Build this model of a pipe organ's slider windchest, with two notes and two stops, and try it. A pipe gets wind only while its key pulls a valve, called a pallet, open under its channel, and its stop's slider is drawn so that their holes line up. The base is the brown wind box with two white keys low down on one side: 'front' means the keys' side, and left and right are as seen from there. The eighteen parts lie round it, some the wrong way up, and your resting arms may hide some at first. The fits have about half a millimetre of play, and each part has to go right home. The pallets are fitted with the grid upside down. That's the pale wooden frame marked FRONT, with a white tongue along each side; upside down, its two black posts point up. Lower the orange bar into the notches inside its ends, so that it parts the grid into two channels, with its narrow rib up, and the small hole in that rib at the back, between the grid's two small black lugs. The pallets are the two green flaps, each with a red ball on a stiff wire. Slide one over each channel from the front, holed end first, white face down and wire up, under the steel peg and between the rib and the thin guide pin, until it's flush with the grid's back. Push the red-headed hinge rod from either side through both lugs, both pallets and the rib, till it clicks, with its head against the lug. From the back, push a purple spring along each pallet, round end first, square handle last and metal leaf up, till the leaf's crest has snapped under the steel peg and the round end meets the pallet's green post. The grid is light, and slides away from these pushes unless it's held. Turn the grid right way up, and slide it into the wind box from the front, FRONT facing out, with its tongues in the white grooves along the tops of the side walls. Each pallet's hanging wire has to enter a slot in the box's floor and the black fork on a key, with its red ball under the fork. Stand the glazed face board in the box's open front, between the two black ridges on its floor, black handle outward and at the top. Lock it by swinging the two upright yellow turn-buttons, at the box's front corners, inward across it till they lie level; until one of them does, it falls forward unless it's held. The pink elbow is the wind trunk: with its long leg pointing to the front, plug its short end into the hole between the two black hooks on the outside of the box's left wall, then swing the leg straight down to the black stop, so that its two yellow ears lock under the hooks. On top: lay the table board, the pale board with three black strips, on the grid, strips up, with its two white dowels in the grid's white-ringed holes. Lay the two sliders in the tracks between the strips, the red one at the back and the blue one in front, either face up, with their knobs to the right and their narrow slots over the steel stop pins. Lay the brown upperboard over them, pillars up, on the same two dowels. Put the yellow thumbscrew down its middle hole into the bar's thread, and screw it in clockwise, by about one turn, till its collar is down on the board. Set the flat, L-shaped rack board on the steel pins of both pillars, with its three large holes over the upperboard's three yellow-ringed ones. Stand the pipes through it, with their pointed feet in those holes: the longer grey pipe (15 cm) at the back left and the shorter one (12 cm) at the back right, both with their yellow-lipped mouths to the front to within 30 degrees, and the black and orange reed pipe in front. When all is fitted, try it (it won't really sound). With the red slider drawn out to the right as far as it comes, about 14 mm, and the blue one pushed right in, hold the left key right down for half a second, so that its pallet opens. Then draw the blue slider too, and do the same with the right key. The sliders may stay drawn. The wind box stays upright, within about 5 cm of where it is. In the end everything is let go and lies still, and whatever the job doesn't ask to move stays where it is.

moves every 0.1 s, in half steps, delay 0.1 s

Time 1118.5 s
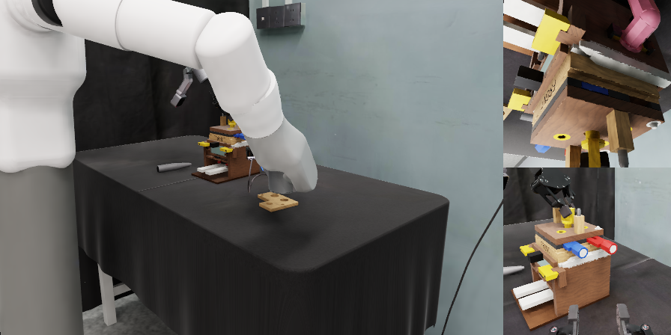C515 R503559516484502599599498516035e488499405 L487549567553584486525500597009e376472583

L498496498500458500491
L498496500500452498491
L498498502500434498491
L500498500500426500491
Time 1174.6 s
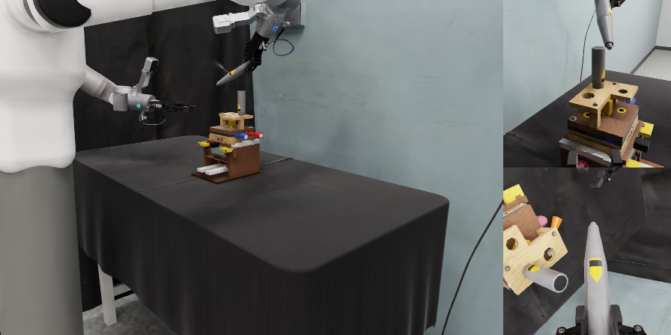C515 R493509569469575559471434569023e484463457 L451543587594509466466497406032e329491584

R480486536484488441490
R479492532484490441490
R477494531486492441490e458466539
R478502524486496441490e459474534
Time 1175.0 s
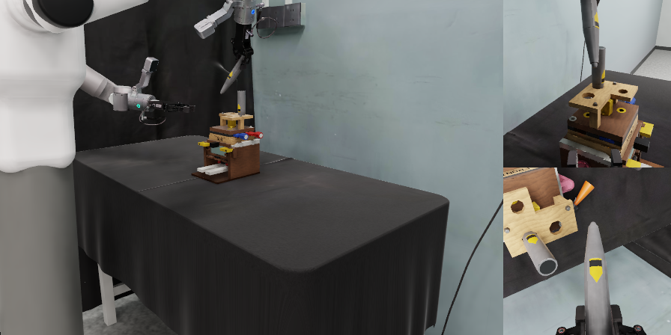C515 R490509575501588548444461573023e475454466 L451543587594509466466497406032e329491584

R474504523488498441490
R477516512488500443490
R480524504488502445490
R487532491492502463490
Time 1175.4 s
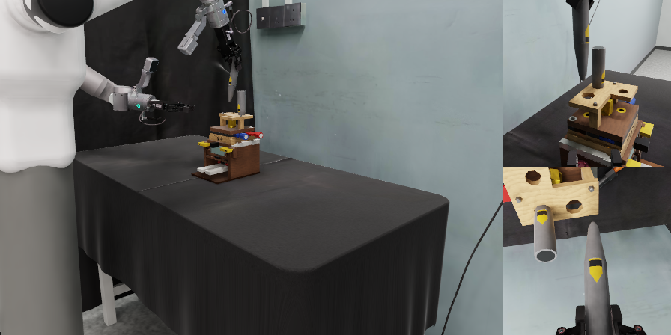C515 R486511578533585541435488575023e468450472 L451543587594509466466497406032e329491584

R488534483496502478490
R503518486497502490490e508508497
R503502494e508508497
R504496500
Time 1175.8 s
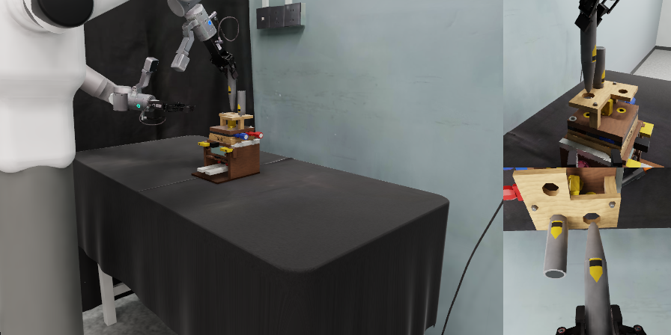C515 R484517576545581538435500576023e465449474 L451543587594509466466497406032e329491584

R506496499
R506498499
R504498500
R504498500
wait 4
R502504500
R502510500
R500516500
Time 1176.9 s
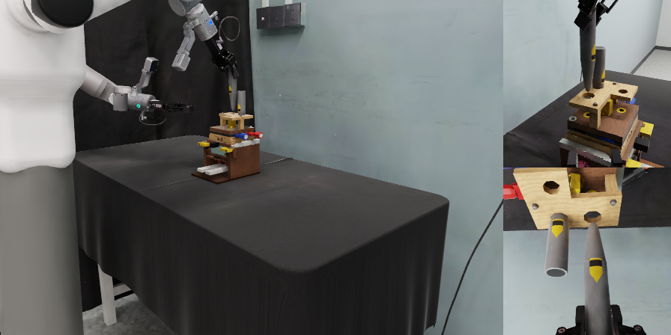C515 R485517576545581538435500576023e466450474 L451543587594509466466497406032e329491584

R500518500
R498516498
R498516498
R498516500
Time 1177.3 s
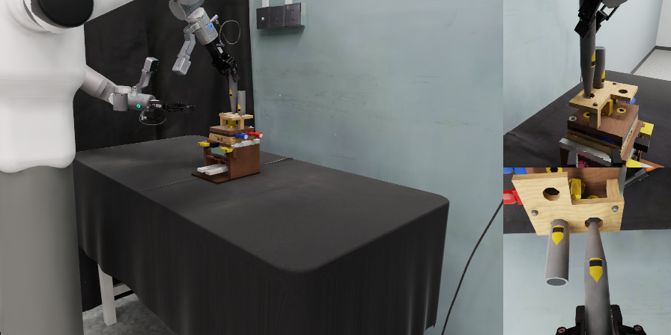C515 R485520576545581538435500576023e466451474 L451543587594509466466497406032e329491584

R500514500
R498514500e508518501
R498516500e510520501
R496516500
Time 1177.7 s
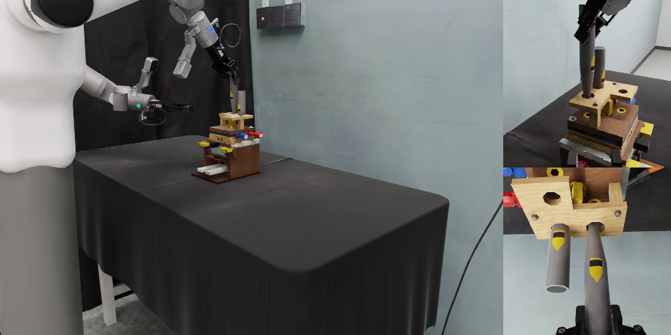C515 R485522576545581538435500576023e467453474 L451543587594509466466497406032e329491584

R496514500
R496514500
R496514500
R498516500
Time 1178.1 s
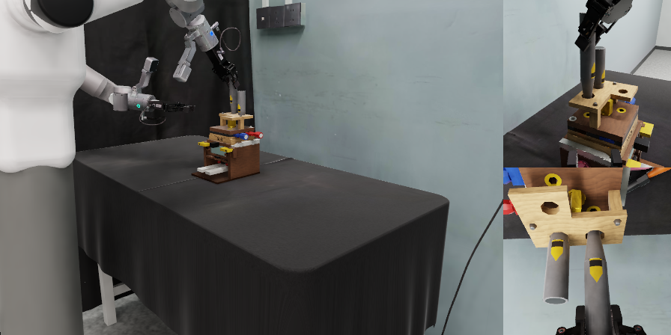C515 R485524576545581538435500576023e468455475 L451543587594509466466497406032e329491584

R498516500
R496514500
R496514500
R496514500
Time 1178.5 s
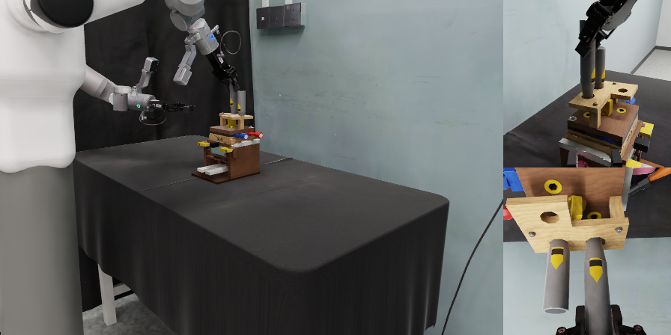C515 R485526576545581538435500576023e468456475 L451543587594509466466497406032e329491584

R496514500
R496514500e506518501
R498514500e508518501
R498516498
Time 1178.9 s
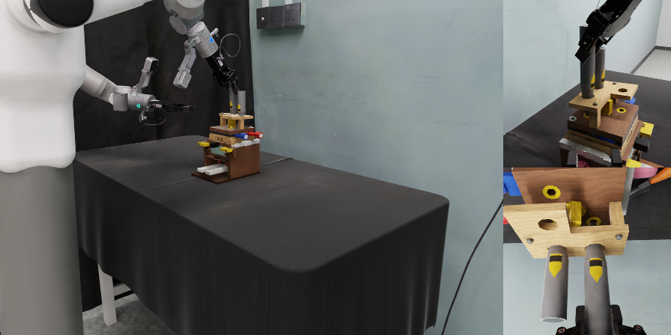C515 R485528576545580538435500576023e469458475 L451543587594509466466497406032e329491584

R500500500
R500500500500500500490
hold
hold
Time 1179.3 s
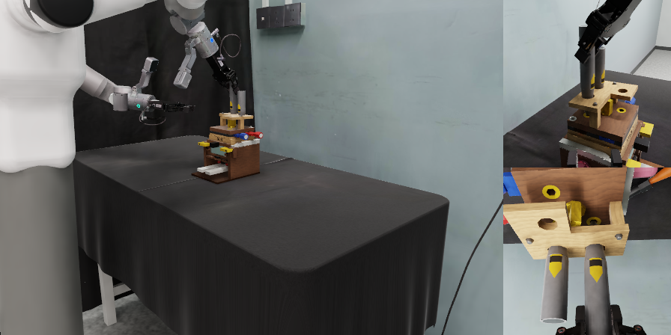C515 R485528576545580539435500576023e469458475 L451543587594509466466497406032e329491584

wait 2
R500498500
R500496500
R500496500498498500490
R500496500
R500496502
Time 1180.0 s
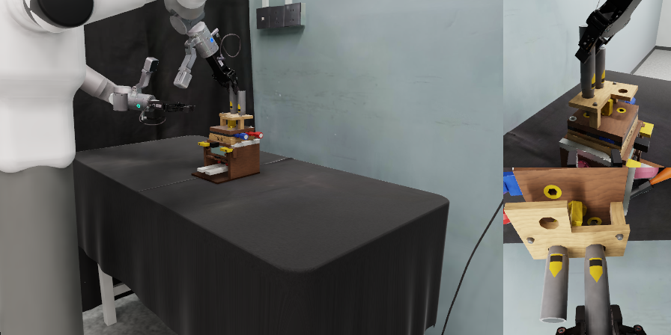C515 R485528576545581538435501576023e469458475 L451543587594509466466497406032e329491584

R500496502
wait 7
R498500498
R498504498
R498510500
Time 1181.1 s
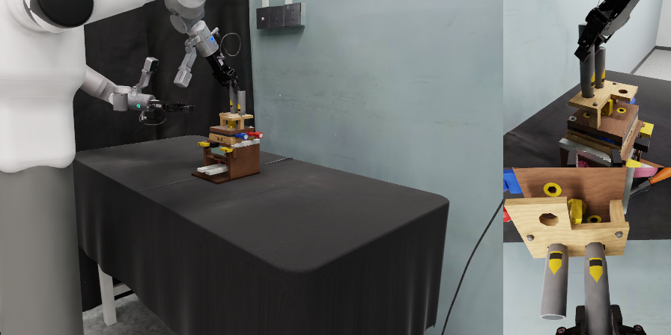C515 R485527576545581538435501576023e469458475 L451543587594509466466497406032e329491584

R498514500
R498516500
R498512498
R500508498
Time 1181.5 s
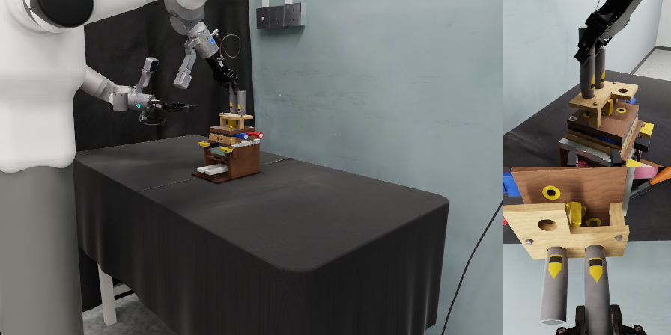C515 R485529577545581538435500576023e469458475 L451543587594509466466497406032e329491584

R500508500
R500506500
R500506500
R500506498
R500504500
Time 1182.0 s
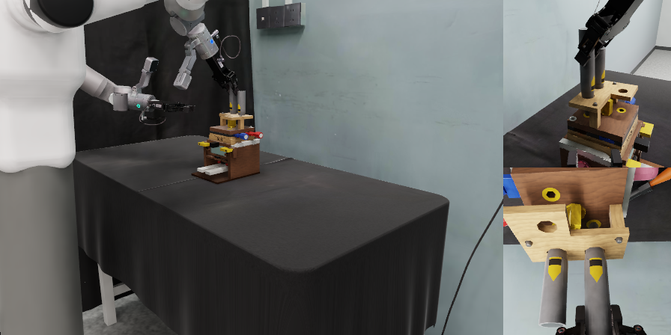C515 R485529577545581538435501576023e469459475 L451543587594509466466497406032e329491584

hold
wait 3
R500500500500500500514 L509512507500498504500
R500498500500500500510 L518524514503496510500
R500498500500500500508 L531546525506494519500
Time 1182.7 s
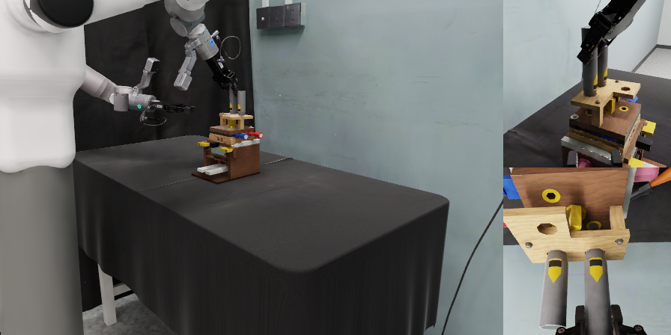C515 R485530577545581538435501576028e469459475 L452545588594512467467496406032e330491585

L542558534509492527500
L555572549512488539500
L562578558515486547500
R496488496 L560570556516488543500
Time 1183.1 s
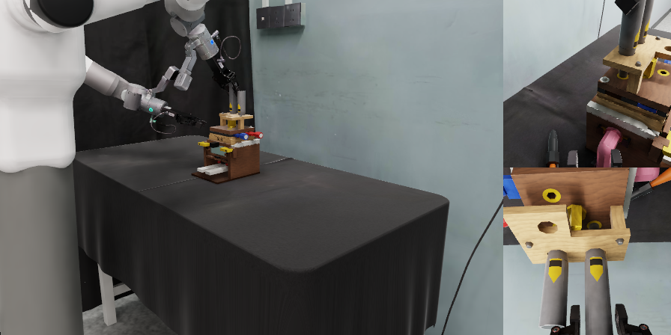C515 R485530576545581538435501576032e469458475 L462562598588541478477496403032e341492586

R491476493 L555562551514488537500
R487462489 L546556535511492527500
R485456488 L540548518508496517500
R485458489 L529542507503496512500e543524490
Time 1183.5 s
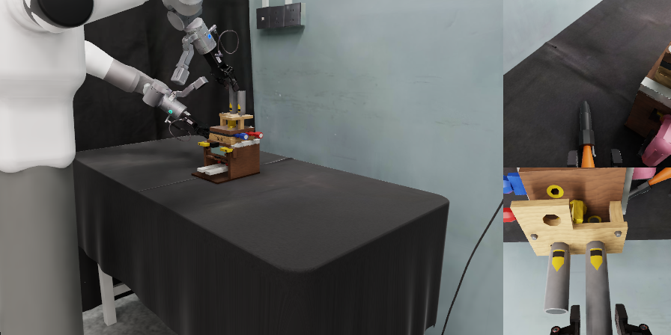C515 R483523574545581538435501576032e469456474 L471574605579560487484500401032e355493586

R487466491 L522536500501498508500e531526489
R493482495 L512518501
R498494498 L504506500
hold
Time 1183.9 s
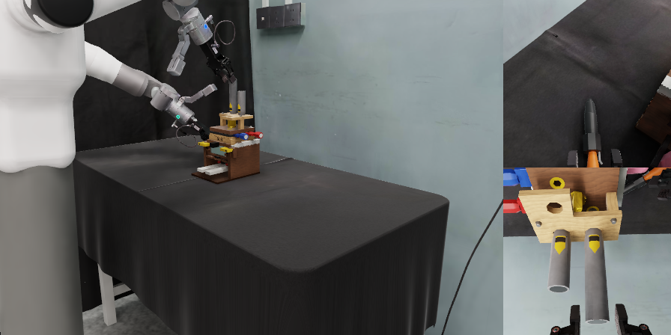C515 R481519573545581538435501576032e469453472 L474578605577562488485499401032e361496585

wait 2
L508514501
L516526498
L521532494
L520530496
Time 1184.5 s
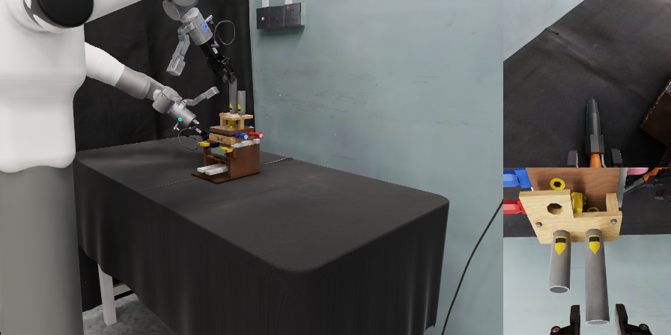C515 R481519573545581538435501576032e469453472 L476581605577563488485500401032e363498584

L516524496
L514520497
L512516497
L510514497
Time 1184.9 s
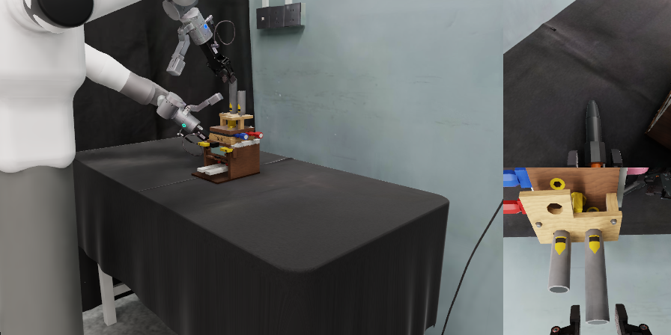C515 R481519573545581538435501576032e469453472 L479586605577563488485500401032e369502581

L506508499
L506508499
L508508499
L508508497
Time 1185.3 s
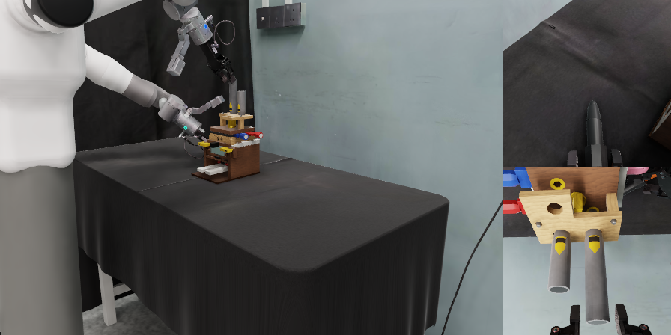C515 R481519573545581538435501576032e469453472 L480588605577563488485500401032e371503580

L506506497
L504506500
L504502500500498500468
L502500500502498500468
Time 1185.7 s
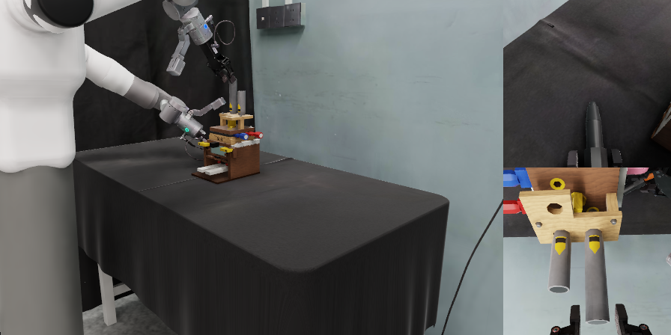C515 R481519573545581538435501576032e469453472 L481590605577563488485500401021e372504579

L502498498500500500480
L498498500500500500480
L500498502500500500480
hold
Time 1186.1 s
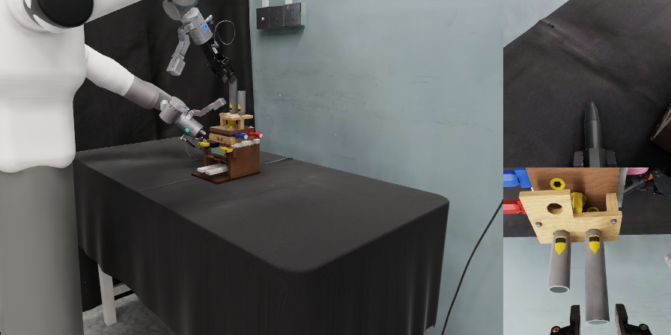C515 R481519573545581538435501576032e469453472 L481589604577563488485500401021e372504579

hold
hold
hold
R501504492503504508500 L502480500
R503508486506508516500 L502458502
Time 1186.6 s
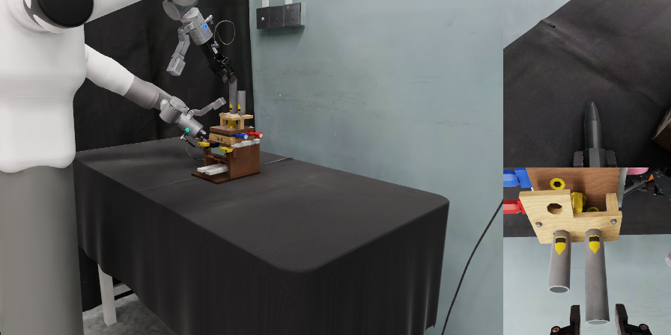C515 R481519573544581538435500576032e470453471 L481589604577563488485500401021e372503579

R506512479508510523500 L509426507514512499490
R504514478509512527500 L517408508524522500490
R506514477509514527500e529504465 L508382517532532499490
R502514480511512529500e527504465 L491368527538540498490
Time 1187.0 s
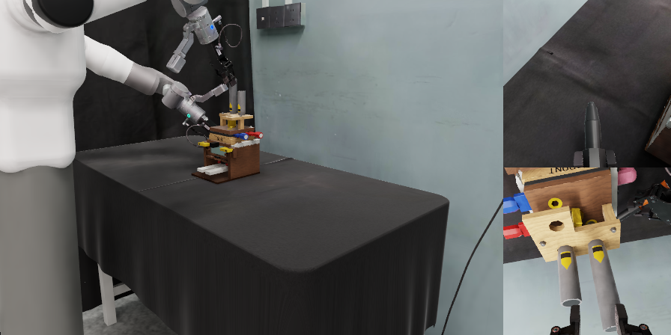C515 R482521569532586540444483581032e476455465 L483572604574565486470513406021e369492583

R508512477511514529500 L477364534542542498490
R509512475511516529500 L475370529544542497490
R505516473512518537500 L476380517542542498490e465442512
R503518472514520543500 L477388508542542500490e469450507
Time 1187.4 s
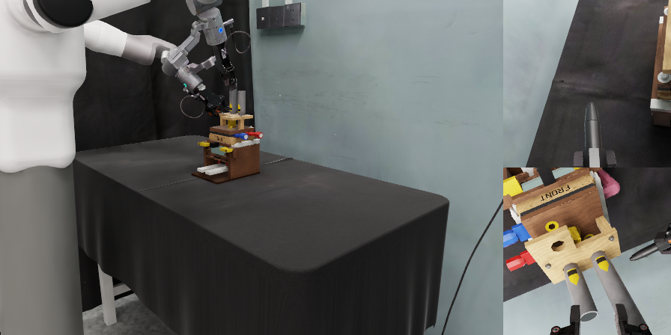C515 R482523564517588545459465584032e483458456 L478547609569570484443540428021e363478587

R509520469516522543500 L483394496540542498490
R507520467516520543500 L486400485542542498490
R507518469514520541500 L487414475542542498490
R507518471514520539500 L491420467542544500490
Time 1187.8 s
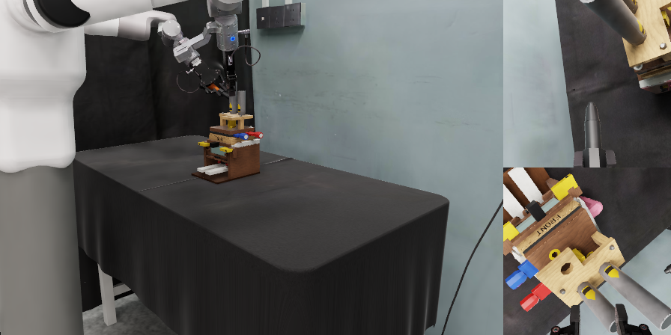C515 R484526558498584554486446583032e489465443 L474528607565575485426557464021e359468587

R505518473514516537500 L495430456542544500490
R507516473512516535500 L499436448542544500490
R507516475512516535500 L502450438540542500490
R505516475511516533500 L505456433538542500490
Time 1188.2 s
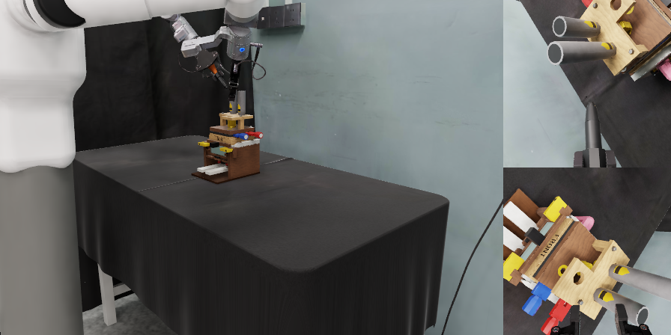C515 R484528553485577562507439579032e492472434 L474518599560579488421561502021e357460586

R505518473512518535500 L505468431536540500490
R505516471514520539500 L507476435534536499490e504486496
R509520467515522545500 L507484431532536501490e508492497
R510524463515524549500 L509488427530536501490
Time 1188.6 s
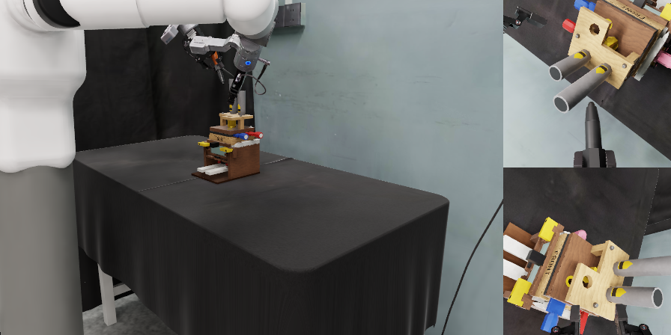C515 R485531548473563573539437568032e493480421 L475511584557582494427554543021e358455585

R512526459518528554500 L512496418534538500490
R511528455520528558500 L513500414538542500490
R511530453520530560500 L513512408540546500490
R511532453518530560500e476552438 L513522410542544500490
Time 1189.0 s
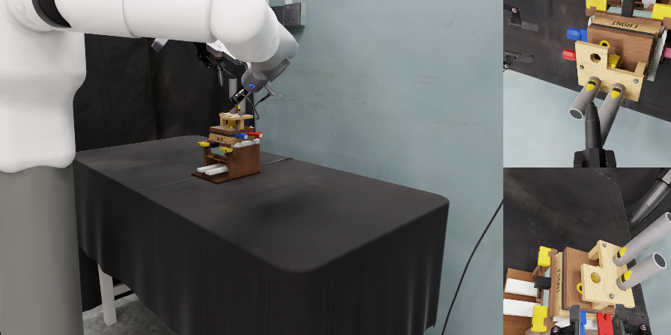C515 R487533540468537587574452547032e490489408 L478511568557582500445538574021e363452583

R509532453518530560500e474548446 L514536422542544502490
R511532453518530560500 L517544434540546502490
R509532455515524551500 L519554472536540502490
R508530461512522543500 L522558504532536503490
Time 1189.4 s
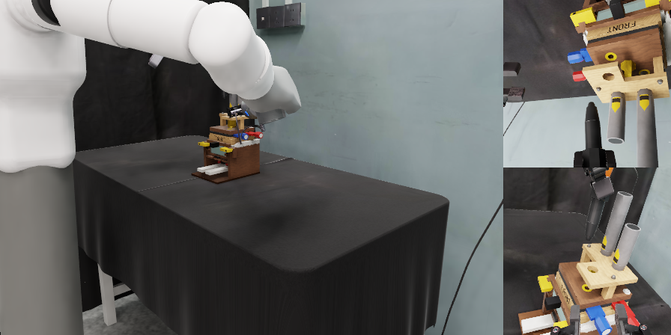C515 R489537532475514596594479528032e486496399 L481518557558581507469515594021e369450580

R505524469509516531500 L516552522521522504490
R502522476506510523500 L511546525510510503490e513530507
R501514486503506512500 L506526516e505524508
R499512494 L500512504
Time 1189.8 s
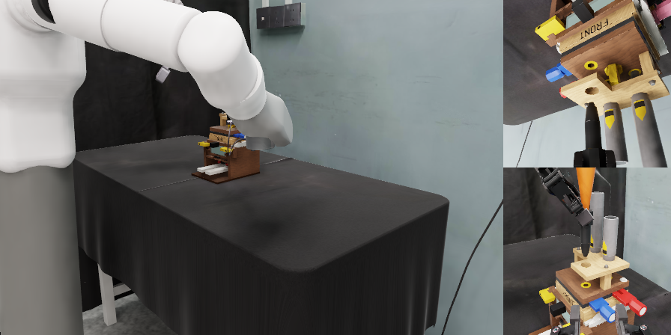C515 R491540526483502599599498517032e484499396 L484528560558581510483500599021e374453580

R500506498
R500504500
R500506500
R500506500
R498504500
hold
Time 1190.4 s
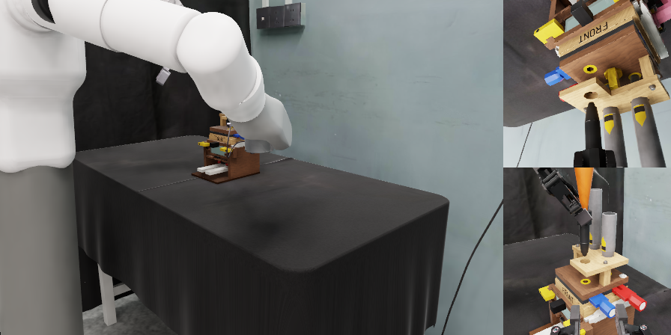C515 R491541526484502599599498516032e484499395 L484528560558581510483501599021e374454580

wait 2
L500504500
L502510502
L502510502
L500514500
L500516498
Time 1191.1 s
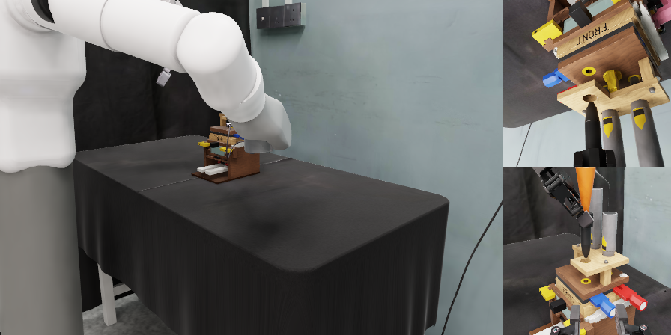C515 R491541526484502599599498517032e484499395 L485529561558581510483501598021e374455581

L500514496
L500514496
L500516498
L498514498
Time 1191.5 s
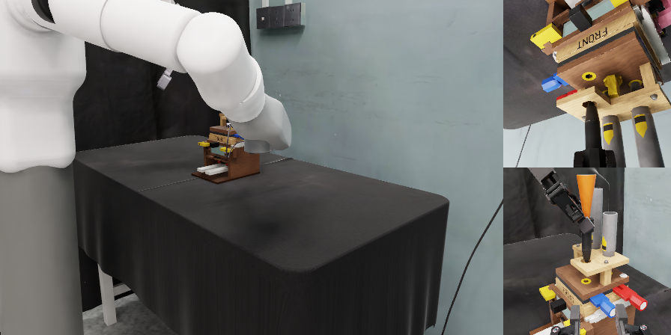C515 R491541526484502599599498517032e484500395 L485531561558581510483501598021e374456581

L498514496
L500516496
L500516496
L500514498
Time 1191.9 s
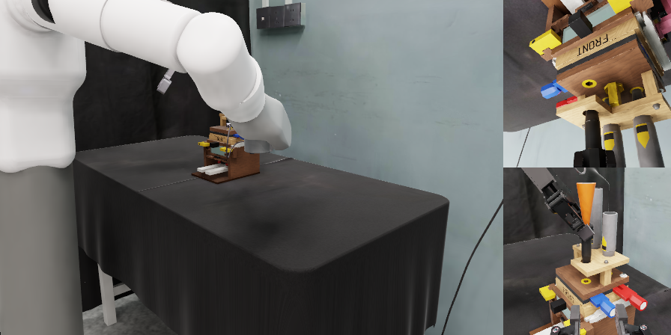C515 R491541526484502599599498517032e484500395 L485534561558581510483501598021e375457581

L500514498
L500514498
L500514498
L500514500
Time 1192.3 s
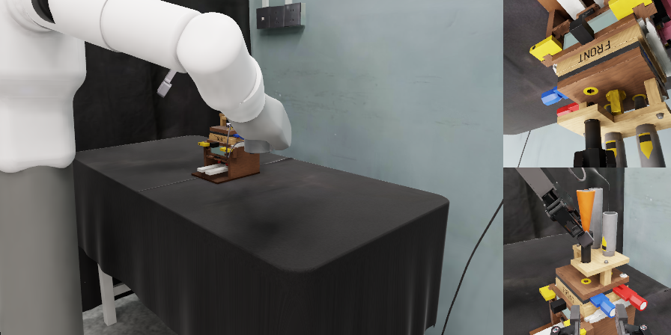C515 R491541526484502599599498517032e484500395 L485536560558581509483501599021e375458581

L500514500
L500500500
L500500500
hold
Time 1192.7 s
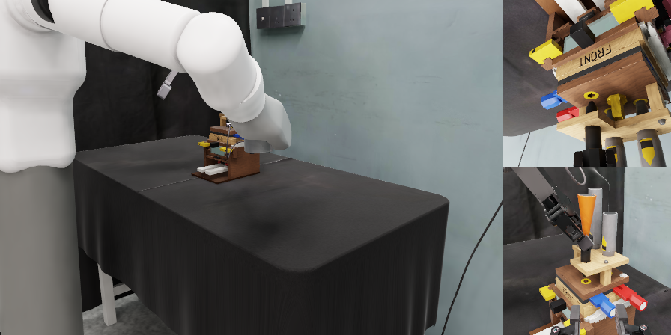C515 R491541526484502599599498517032e484500395 L485537560558581509483501598021e376459581

hold
hold
hold
hold
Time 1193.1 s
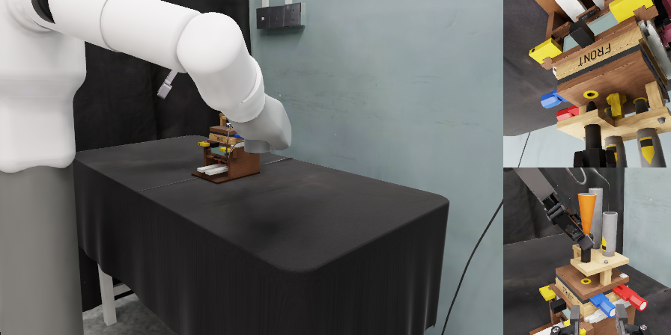C515 R491541526484502599599498517032e484500395 L485537560558581509483501599021e376459581

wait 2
L500502500
hold
L502502500
L502502500
hold
L500500498
hold
L498500498
hold
L496500500
L496500502
L498500504
hold
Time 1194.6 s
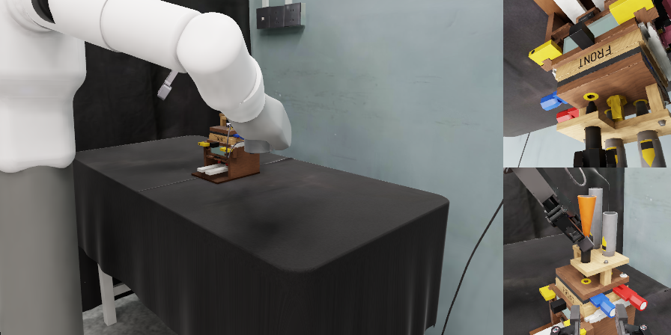C515 R491541526484502599599498517032e484500395 L485538560558581509483501599021e376459581

L502500502
hold
L502500500
hold
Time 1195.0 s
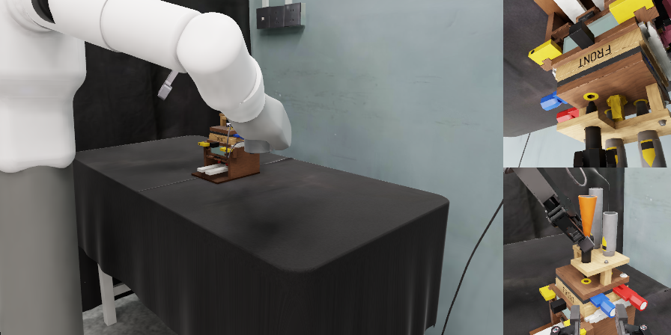C515 R491541526484502599599498517032e484500395 L485538560558581509483501599021e376459581

L498500500
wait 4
L500502500500500496490
L500502500501500494490
L498508500
L500510500
L500512500
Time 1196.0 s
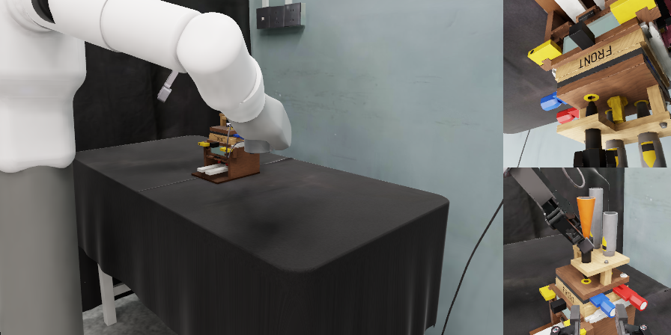C515 R491541526484502599599498517032e484500395 L485539560560579510483501599021e375460581

L500512500
L500512500
L500512500
L500508500
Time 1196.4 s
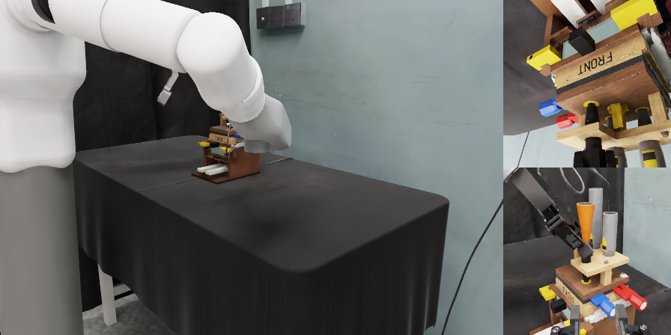C515 R491541526484502599599498517032e484500395 L485541560560579510483501598021e375461582

L500504500
hold
hold
R498504502501502508500 L502502500500500500514
R497506506502506516500 L502502500500500500510
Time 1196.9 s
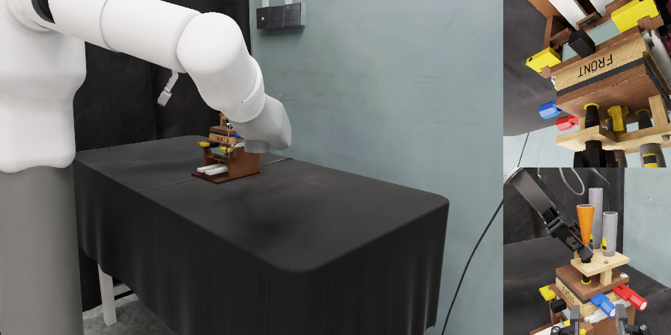C515 R491541526484502599599500516032e483500396 L485541560560579510483501599022e376461582

R495514511505510532500 L500502500500500500508
R495518515508514543500
R492524517510518553500
R492524517512520559500
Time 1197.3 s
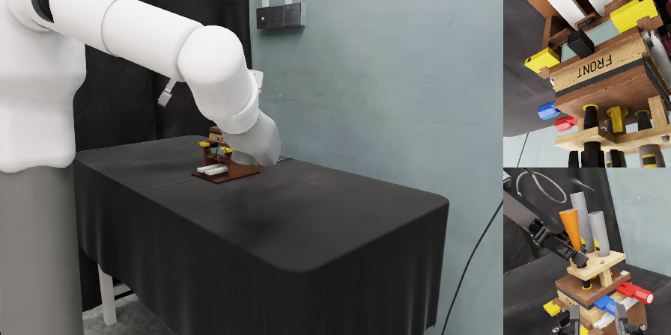C515 R490543529493494600597524508032e483504398 L485542561560579510483501598030e376461582

R488528515513520563500 L492484497
R486528516513520563500 L484468498
R484526516513520563500 L478448498
R483526514513520563500 L472438497
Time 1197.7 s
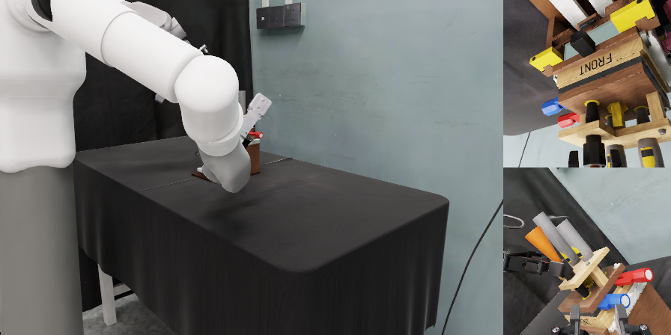C515 R489549532517487598573568497032e479515402 L482537560559580510483501598030e372459582

R483526512513520563500 L463458496500500498470
R483526512513520563500 L459482496500500498470
R486522516512520561500 L445488494493492507481
R490520517512520561500e453556509 L437478494485484514500
